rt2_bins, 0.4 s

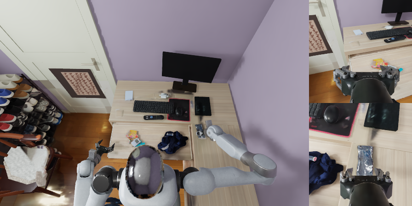R 420 -411 120, 35 4 -94, 14 -99 1, 73. L 305 346 202, 80 -20 -57, -25 -97 -2, 102. Camera -100 -45 1422, 53 3 -85, 2 -100 -2

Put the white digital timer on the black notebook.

0 123 173 135 127 129 174 91 128 128 128 128 128 128 0
